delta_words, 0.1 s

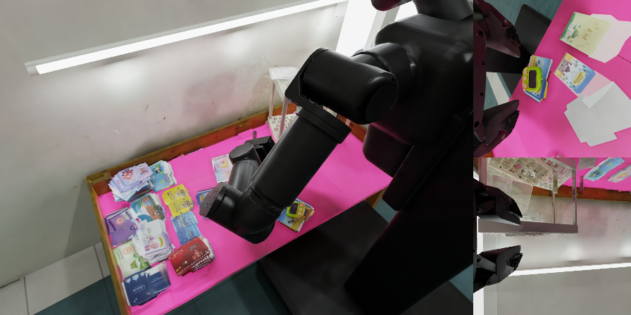R 424 624 872, -72 0 70, 0 -100 0, 43. L 182 835 582, 48 86 -17, 33 0 94, 82. Camera 919, 0 73 68, 100 0 0

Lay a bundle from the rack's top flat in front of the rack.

R right 0 tipaway 0 close 1 L left 12 up 25 away 4 tipaway 0
